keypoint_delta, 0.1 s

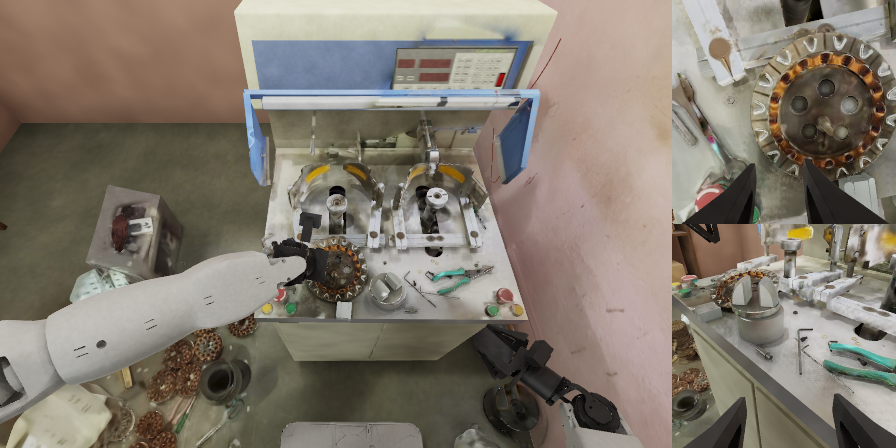R 324 738 169, -69 19 70, 71 -2 70, 53. L -58 701 331, 10 90 43, 98 -2 -20, 29. Base. Head 0 58. Camera 831, 0 85 53, 100 0 0

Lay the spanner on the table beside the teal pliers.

R500500500497500497503500503 L494517488497504493487505488 B500500500
